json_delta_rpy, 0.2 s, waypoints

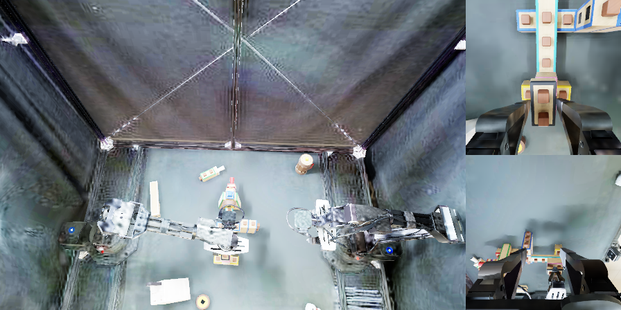R -2 -258 268, -1 32 -95, -100 -1 0, 47. L -50 17 108, 1 2 -100, -3 -100 -2, 30. Camera -220 6 1246, 44 0 -90, 3 -100 2

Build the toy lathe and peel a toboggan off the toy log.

{"right": {"position": {"x": 0.3, "y": 4.2, "z": -4.5}, "rotation": {"roll": -1.7, "pitch": -0.2, "yaw": -0.5}, "grip": 0.78}, "left": {"position": {"x": -5.8, "y": -6.2, "z": -2.0}, "rotation": {"roll": -2.0, "pitch": 0.2, "yaw": -0.5}, "grip": 0.00}}
